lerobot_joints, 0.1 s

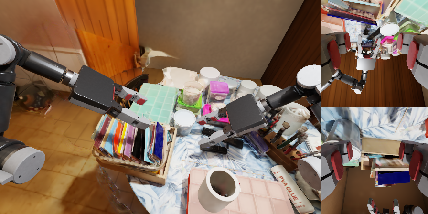R joints -46 81 -105 71 60 -93 -62, 493 -194 129, 8 70 -71, -99 13 2, 106. L joints -144 -99 108 -85 -51 102 -147, 486 54 283, 11 -74 -67, 99 12 3, 106. Torso joints 52. Base. Camera 77 -4 729, 70 -1 -71, -1 -100 -1
{"right_j1.pos": -46.2, "right_j2.pos": 80.7, "right_j3.pos": -104.7, "right_j4.pos": 70.6, "right_j5.pos": 60.4, "right_j6.pos": -93.4, "right_j7.pos": -62.3, "right_grip.pos": 100, "left_j1.pos": -144.1, "left_j2.pos": -99.3, "left_j3.pos": 107.8, "left_j4.pos": -85.3, "left_j5.pos": -51.1, "left_j6.pos": 101.9, "left_j7.pos": -146.9, "left_grip.pos": 100, "t1.pos": 52.1, "forward.pos": 0.0, "left.pos": 0.0, "turn_left.pos": 0.0}

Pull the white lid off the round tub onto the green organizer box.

{"right_j1.pos": -46.2, "right_j2.pos": 80.7, "right_j3.pos": -104.7, "right_j4.pos": 70.6, "right_j5.pos": 60.4, "right_j6.pos": -93.4, "right_j7.pos": -62.3, "right_grip.pos": 100, "left_j1.pos": -144.1, "left_j2.pos": -99.3, "left_j3.pos": 107.8, "left_j4.pos": -85.3, "left_j5.pos": -51.2, "left_j6.pos": 101.9, "left_j7.pos": -147.0, "left_grip.pos": 100, "t1.pos": 52.1, "forward.pos": 6.5, "left.pos": 7.0, "turn_left.pos": -0.8}
